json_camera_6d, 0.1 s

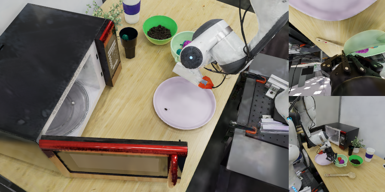R 249 -176 1149, 32 -18 93, -83 -53 18, 8. Camera 972, 0 -54 -84
{"arm": {"position": [0.249, -0.176, 1.149], "rotation": [-0.457, 0.831, 0.317, -0.832, -0.525, 0.180], "gripper": 0.008}}

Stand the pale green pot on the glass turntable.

{"arm": {"position": [0.246, -0.177, 1.150], "rotation": [-0.462, 0.828, 0.318, -0.830, -0.530, 0.175], "gripper": 0.000}}
